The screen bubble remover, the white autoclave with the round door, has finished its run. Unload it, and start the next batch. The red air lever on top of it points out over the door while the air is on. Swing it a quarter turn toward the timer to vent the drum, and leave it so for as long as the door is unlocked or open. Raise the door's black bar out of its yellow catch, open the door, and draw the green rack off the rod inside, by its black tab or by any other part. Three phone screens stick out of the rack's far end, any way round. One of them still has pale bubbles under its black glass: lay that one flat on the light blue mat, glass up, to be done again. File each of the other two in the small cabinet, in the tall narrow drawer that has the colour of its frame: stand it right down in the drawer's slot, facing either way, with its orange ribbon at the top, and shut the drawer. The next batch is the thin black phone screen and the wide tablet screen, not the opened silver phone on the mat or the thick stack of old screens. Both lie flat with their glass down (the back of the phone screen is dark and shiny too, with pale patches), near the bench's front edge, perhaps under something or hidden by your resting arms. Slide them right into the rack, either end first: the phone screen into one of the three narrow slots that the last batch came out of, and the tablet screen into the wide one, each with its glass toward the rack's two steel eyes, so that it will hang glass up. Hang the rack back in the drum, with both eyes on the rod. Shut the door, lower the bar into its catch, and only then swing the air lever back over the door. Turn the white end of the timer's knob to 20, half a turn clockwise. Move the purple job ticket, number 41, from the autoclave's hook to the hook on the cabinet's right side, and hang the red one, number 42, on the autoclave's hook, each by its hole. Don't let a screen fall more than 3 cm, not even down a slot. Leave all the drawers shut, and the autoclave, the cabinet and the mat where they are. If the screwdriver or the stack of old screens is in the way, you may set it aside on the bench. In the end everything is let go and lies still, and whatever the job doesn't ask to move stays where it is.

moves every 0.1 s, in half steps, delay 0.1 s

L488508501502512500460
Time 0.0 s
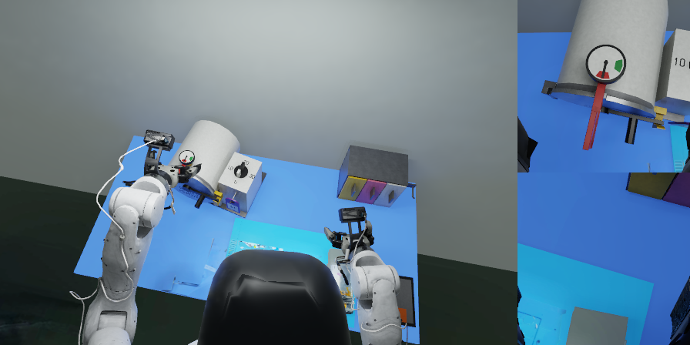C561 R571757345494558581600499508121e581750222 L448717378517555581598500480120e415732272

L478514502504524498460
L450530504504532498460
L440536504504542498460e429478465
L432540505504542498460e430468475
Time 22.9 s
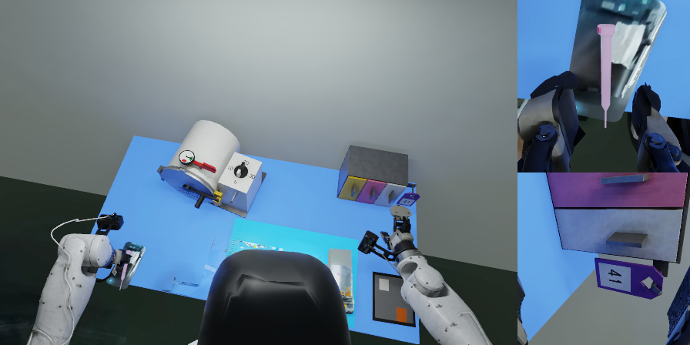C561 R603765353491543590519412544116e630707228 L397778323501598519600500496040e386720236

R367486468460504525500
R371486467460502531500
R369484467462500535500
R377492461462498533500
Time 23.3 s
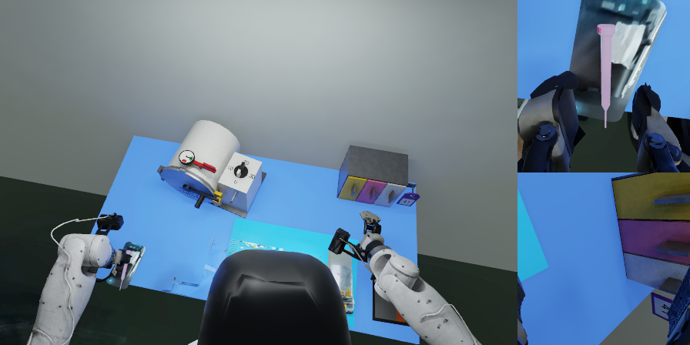C561 R580765345484564575534432565116e628711231 L397778323501598519600500496040e386720236

R376496455462496531500
R384506446462496523500
R386510444465496515500
R387516438466500502500e438564553
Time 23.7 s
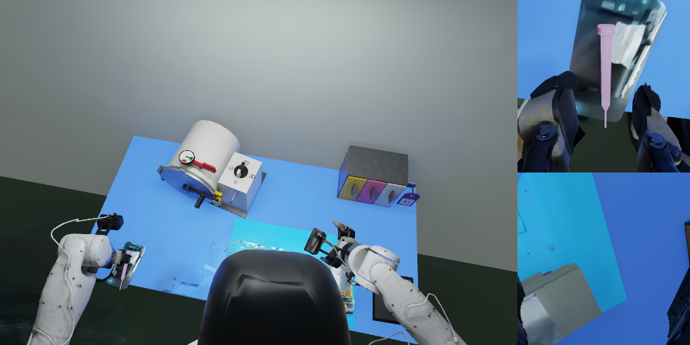C561 R557767334470579554544462581116e621723238 L397778323501598519600500496040e386720236

R387520436466502495500e429560565
R383520434465502491500
R385520436467504486500
R406516449473506488500e490436633
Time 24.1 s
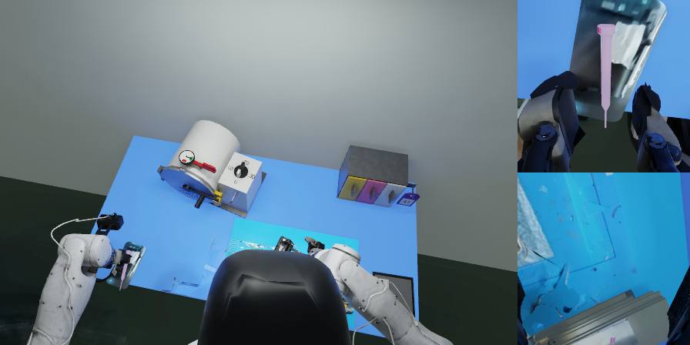C561 R535772320475591532546483587116e608732251 L397778323501598519600500496040e386720236

R446512468483504483500e495418623
R458510477487504483500
R452510475487502485500
R437514462481506483500
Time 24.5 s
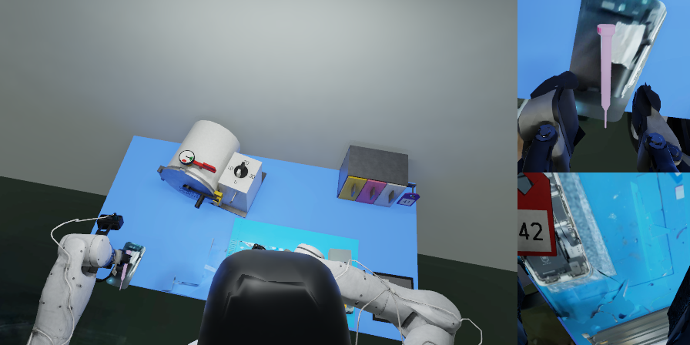C561 R521775311484597518550492586116e602720274 L397778323501598519600500496040e386720236

R424518453476510480500
R437514464481506481500e406442579
R454510479487504485500e424458552
R480506495495502490500
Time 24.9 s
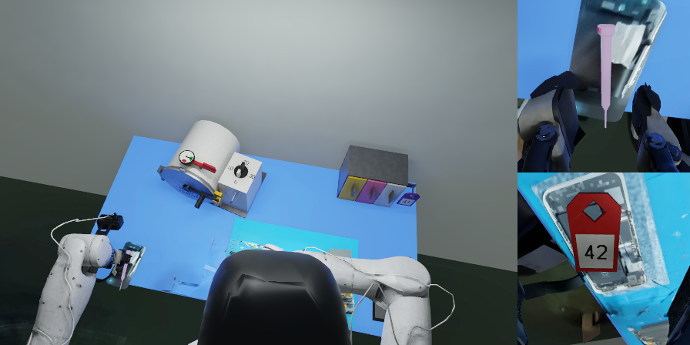C561 R508778302496600502555500584116e588710290 L397778323501598519600500496040e386720236

R492502501
hold
hold
hold
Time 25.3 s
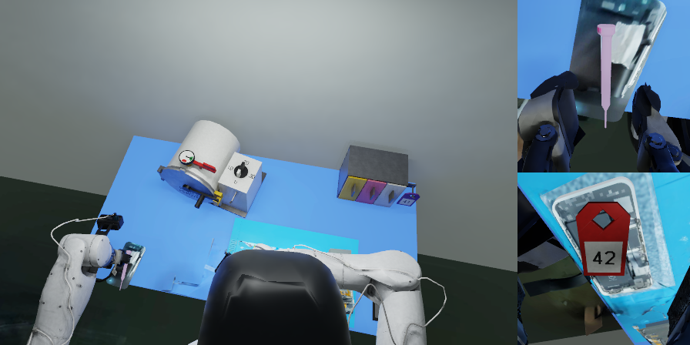C561 R506779302499600501555499584116e583708293 L397778323501598519600500496040e386720236

hold
R508516497500500500494
R514534495500500500494
R514542493498500500488
R512540493498500500488e504486506
R508532495500500500488e499474512
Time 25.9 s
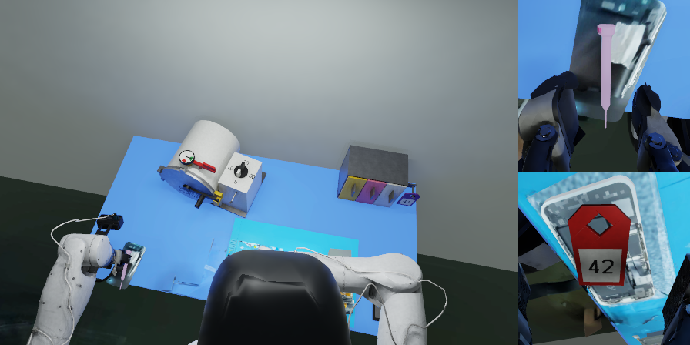C561 R507785301498600501555500584105e584709292 L397778323501598519600500496040e386720236

R508522503502498498488
R500510502500500500488
R500504500500500500488
R498502498500500500488
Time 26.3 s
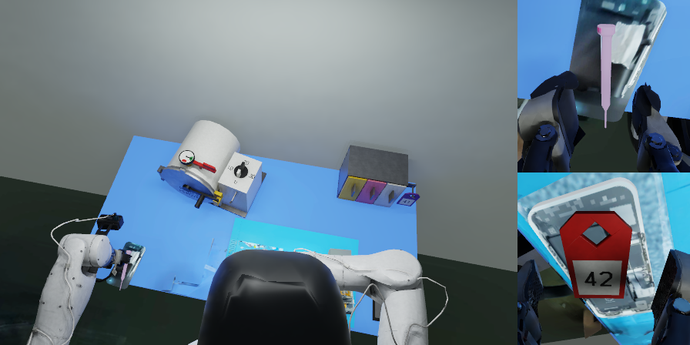C561 R508789301499600501555500584088e584707293 L397778323501598519600500496040e386720236

R498502498500500500488
R500500500500500500488
R500500500500500500488
R500500500500500500488
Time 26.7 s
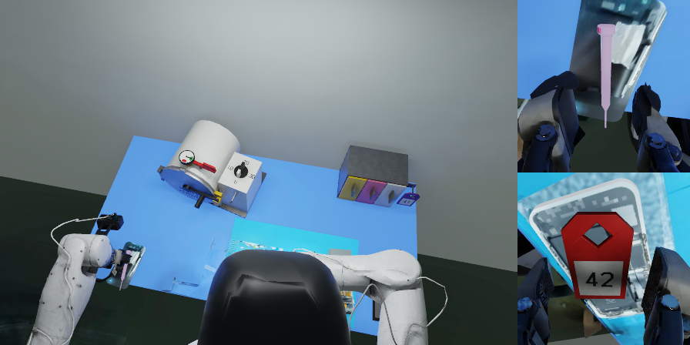C561 R508789301499600501555500584071e584707293 L397778323501598519600500496040e386720236

R500500500500500500489
R500500500500500500493
hold
hold
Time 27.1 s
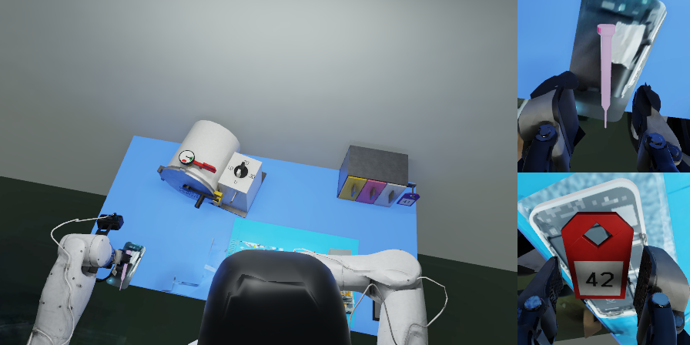C561 R508789301499600501555500584058e584707293 L397778323501598519600500496040e386720236

hold
hold
R500500500500500500494
R500500500500500500494
R500500500500500500488
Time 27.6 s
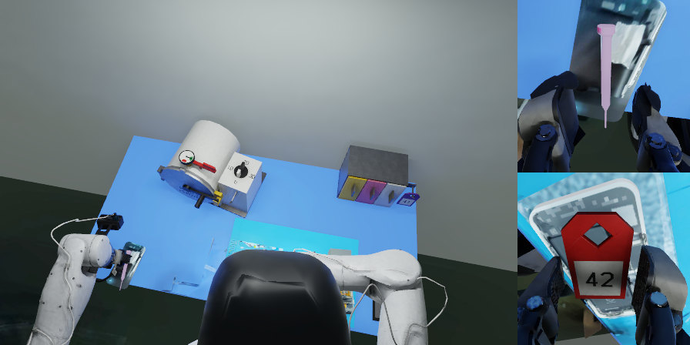C561 R508789301499600501555500584053e584707293 L397778323501598519600500496040e386720236

R500500500500500500488
R500500500500500500488
R500500500500500500488
R500500500500500500494
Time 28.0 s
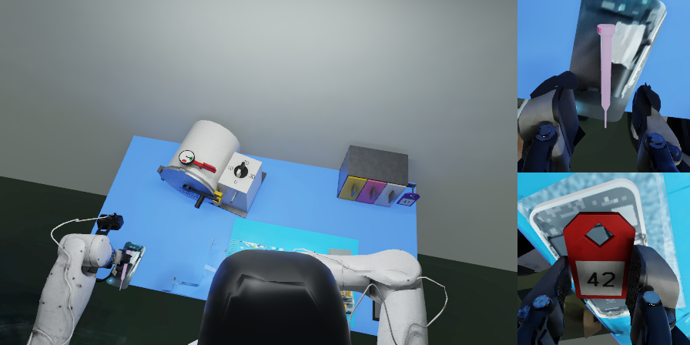C561 R508789301499600501555500584045e584707293 L397778323501598519600500496040e386720236

R500500500500500500494
R500500500500500500494
R500500500500500500504
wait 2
R500476500
R500452500
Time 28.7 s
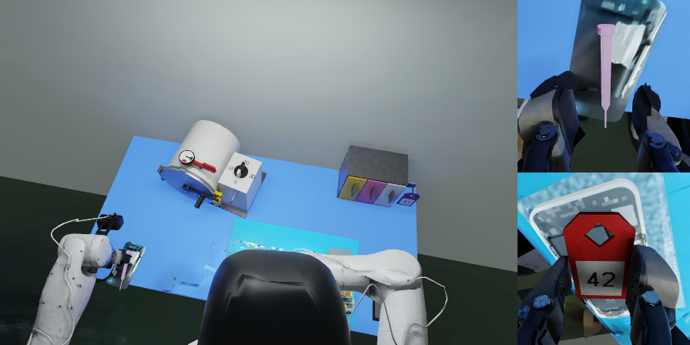C561 R508788301500600501555500584045e584706293 L397778323501598519600500496040e386720236

R487434519511506511500
R481428538522512522500e532450506
R470436562534512532500e542460497
R468448581543512535500
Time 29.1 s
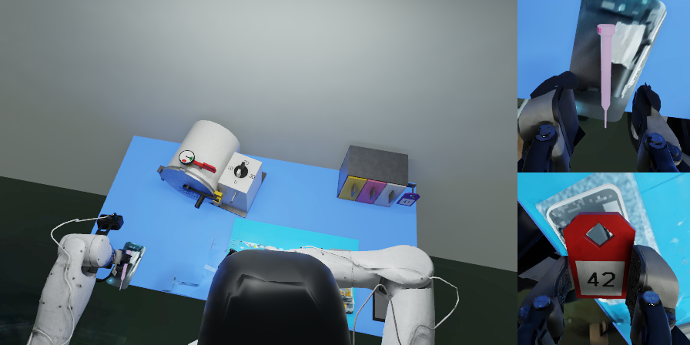C561 R505776306489599512560497580045e589701293 L397778323501598519600500496040e386720236

R462462587543510539500
R461470593543506539500
R461482593545510537500
R461490591543514535500
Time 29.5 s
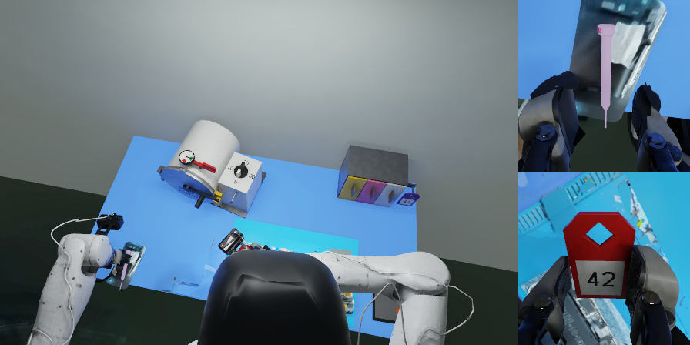C561 R496767329463579549568487572045e595705289 L397778323501598519600500496040e386720236

R465496575539522533500e488580467
R467496567538530531500e471592462
R465498547534534530500
R467496543532538528500
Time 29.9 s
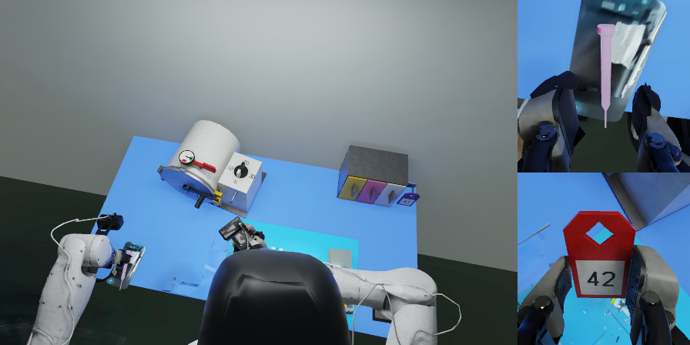C561 R490764343460555574582485556045e591718283 L397778323501598519600500496040e386720236

R469494536532540528500
R470494532530542526500e391640378
R480510524522544524500
R481510517520540523500
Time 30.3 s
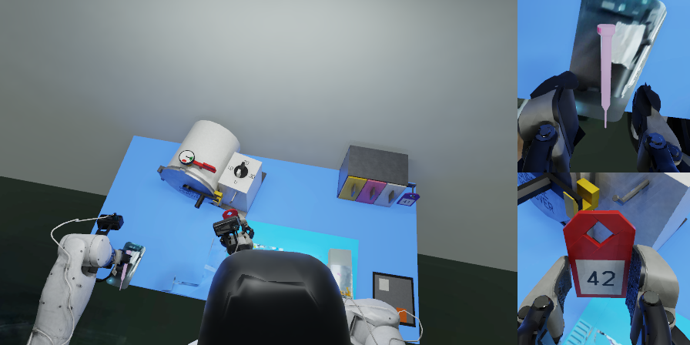C561 R484760353476526594596490527044e574739268 L397778323501598519600500496040e386720236

R487506515517532517500
R491508509511524513500e407518435
R496508506505512508500
R498508500
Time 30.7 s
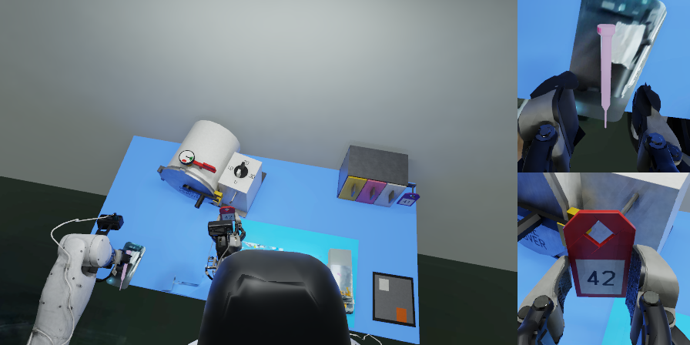C561 R481759356493512599600499507044e554747253 L397778323501598519600500496040e386720236

R504504502
hold
hold
R507496514500502500500
R512492527
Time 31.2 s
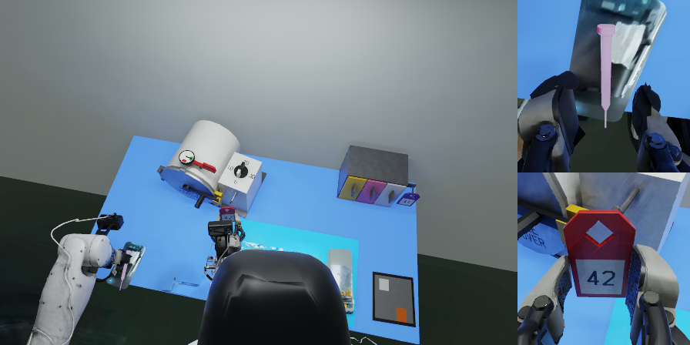C561 R481760356494512599600500506044e552748252 L397778323501598519600500496040e386720236

R512492531500504500500
R512496527e473500482
R510504521e468504470
R513518515498504502500
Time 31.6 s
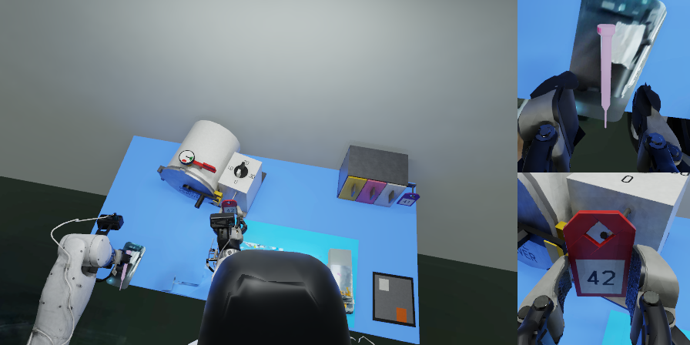C561 R483759362495511599600499505044e550747252 L397778323501598519600500496040e386720236

R509516513
R505516512
R503508508e483500489
R502500504e485500487
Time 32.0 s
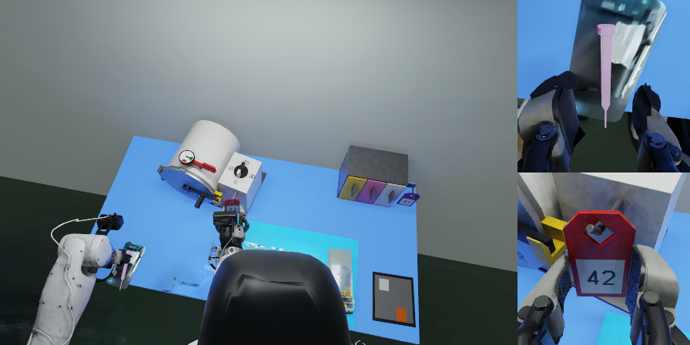C561 R485762364496511599600499504044e547747250 L397778323501598519600500496040e386720236

hold
hold
hold
hold
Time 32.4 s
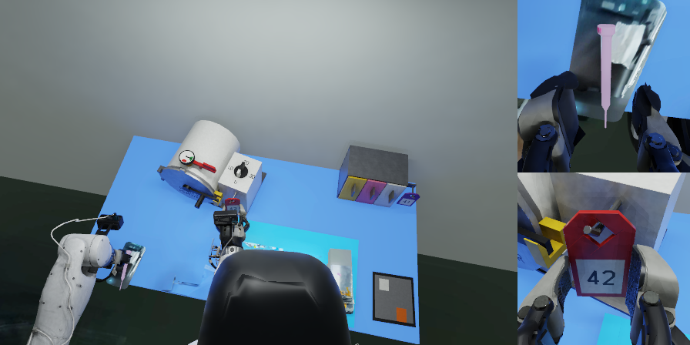C561 R485762364497512599600500503044e546747248 L397778323501598519600500496040e386720236

R500500500500502500514
R500500500500502500514
R500502500500500500511
hold
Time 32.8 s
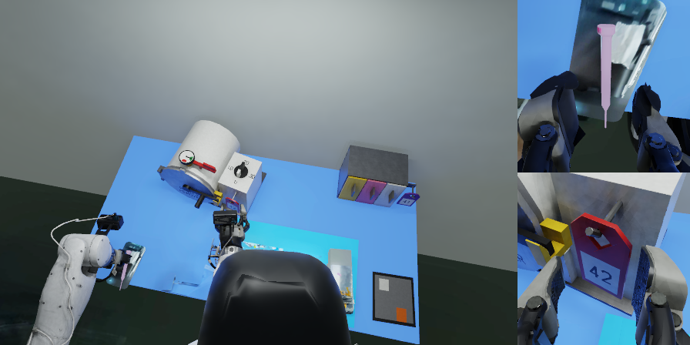C561 R485762364497512599600500503057e545747248 L397778323501598519600500496040e386720236

hold
hold
hold
hold
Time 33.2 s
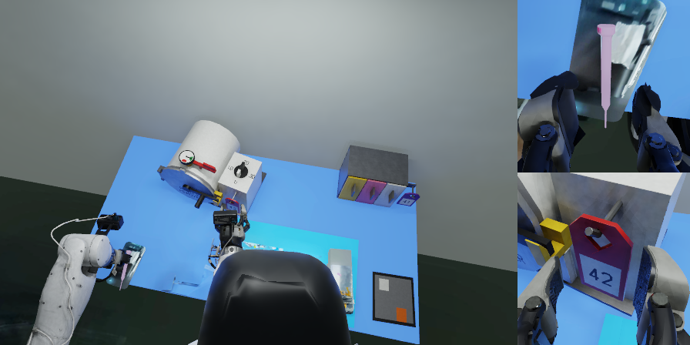C561 R485762364497512599600500503058e545747248 L397778323501598519600500496040e386720236

hold
hold
hold
hold
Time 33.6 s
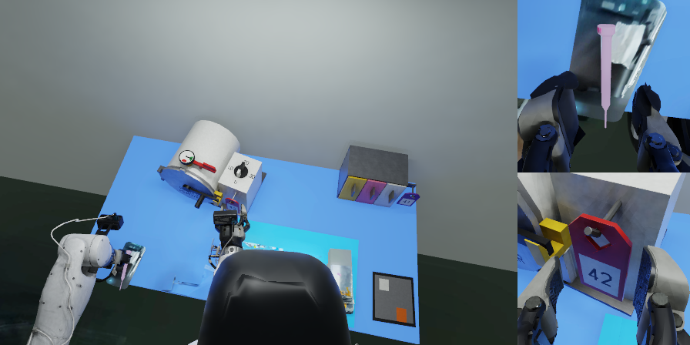C561 R485762364497512599600500503058e546747248 L397778323501598519600500496040e386720236

hold
R503498484500494500500 L499518492496502500482
R505496466498488500500 L499536486492502501482
R508492449500482502500 L499548484492502501488e484480505
R508488443500480504500e546518440 L501548488494502498500e480474507
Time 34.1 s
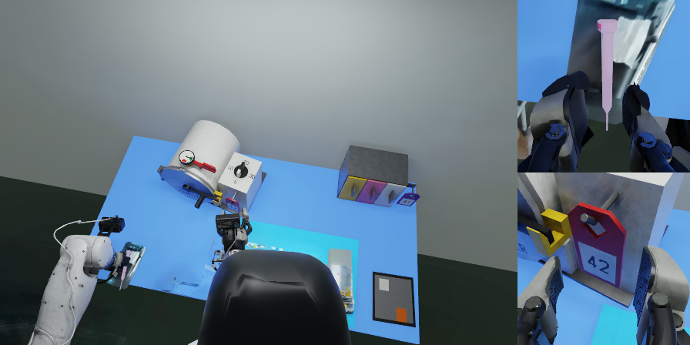C561 R486761360491512599600500509058e551749245 L398783322501599516600500495024e386720236

R508494449500484502500e534514443 L493540488494502502500
R511496459498488504500 L498532496
R507498479498494502500 L500516502e491488509
R504496494 L502506500e490486507
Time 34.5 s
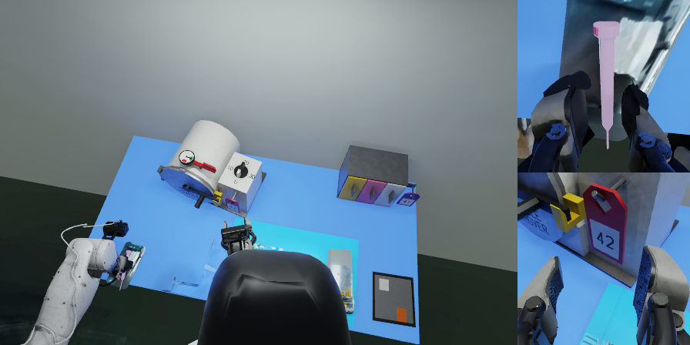C561 R487760351480512597598502520058e558752237 L397790321501599514600500494023e384717237

L496500498
hold
hold
L500502500500498500492
L500500500500500500492
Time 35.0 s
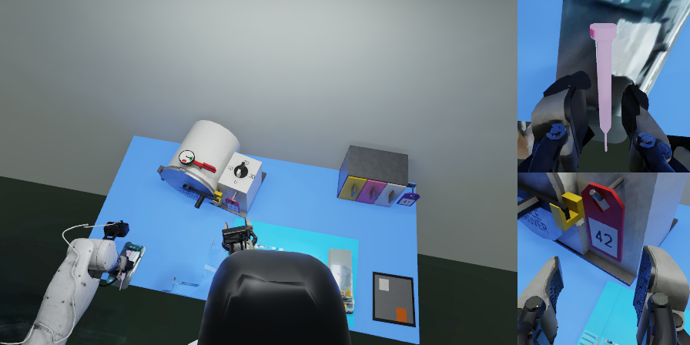C561 R487760351480512597598502520058e559752236 L397790321501599513600500494022e383716237

L500500500500500500487
L500500500500500500489
L500500500500500500491
L500500500500500500493
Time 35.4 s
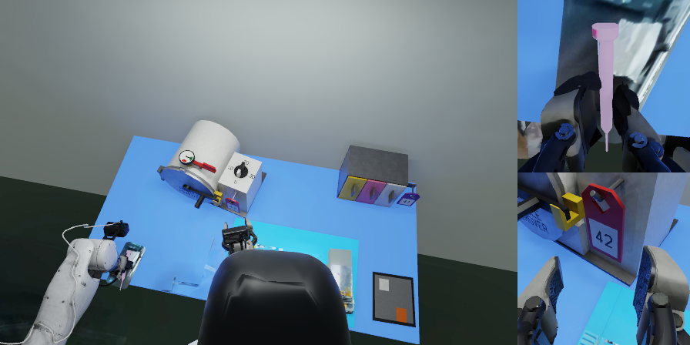C561 R487760351480512597598502520058e559752236 L397790321501599513600500494009e383716237

L500500500500500500495
L500500500500500500495
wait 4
L502480500
L504458500
L535450511508506499492e477462508
L568456519512512499492e479464514
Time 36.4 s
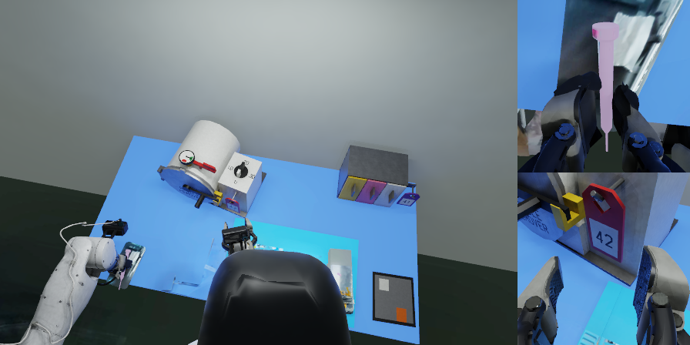C561 R487760351480512597598502520058e559752236 L399785321501599514600500494009e382715238

L594478521506516500492
L608496526500516500492
L602512527494514498492e525524568
L588518526492512499492e525516570
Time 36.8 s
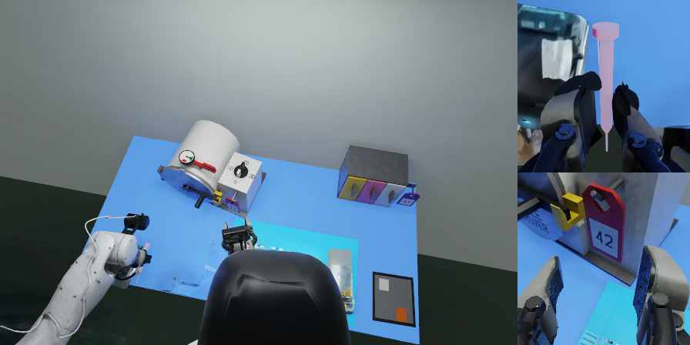C561 R487760351480512597598502520058e559752236 L416782325502599516599501485009e382714245

L543530517494508500492
L521538507
L502534500
L504526500e493486511
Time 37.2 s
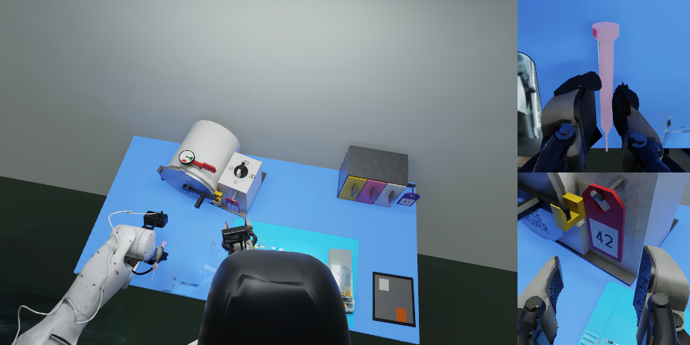C561 R487760351480512597598502520058e559752236 L424789328503599513598500480009e386717253

L502516500e491482511
L494504500
hold
hold
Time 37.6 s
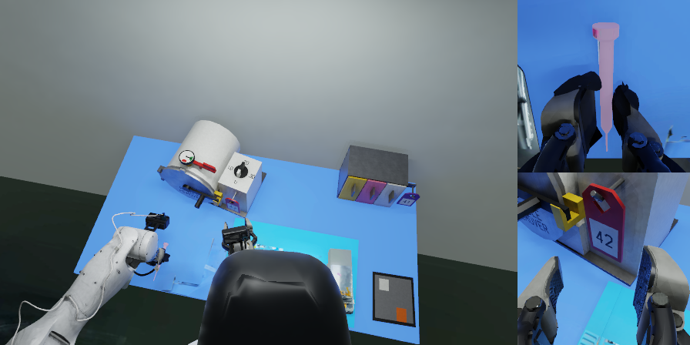C561 R487760351480512597598502520058e559752236 L425791328503599513598499480009e385715254

L498500500500500502526
L498500500500500502526
L500500500500500500520
hold
hold
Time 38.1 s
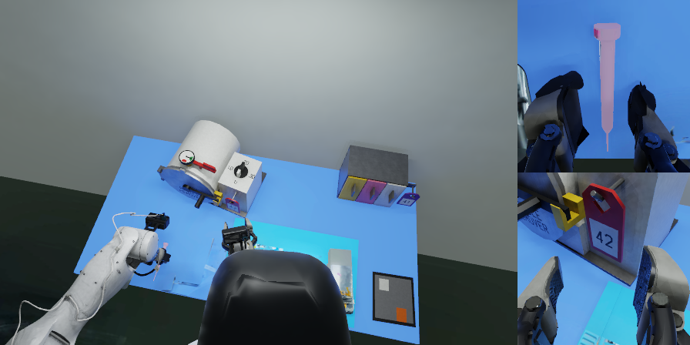C561 R487760351480512597598502520058e559752236 L425791328502599513598500480033e385715254

hold
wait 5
L498474496500500500540
L497448492500500500540
L453448489496506502540
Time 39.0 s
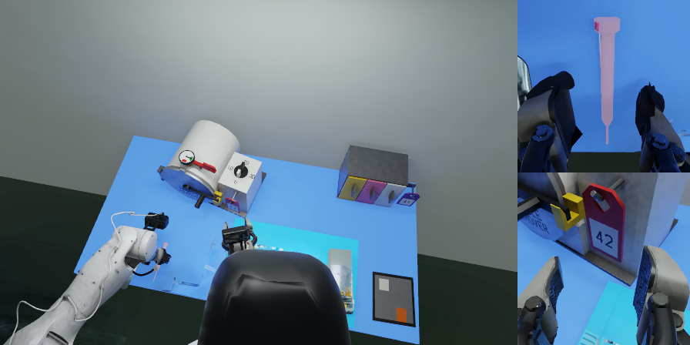C561 R487760351480512597598502520058e559752236 L424787327503599512598500480055e384713254

L413462486490512503526e457426491
L387478486488512505514e459422491
L381486487488512507505
L409494487490508507500
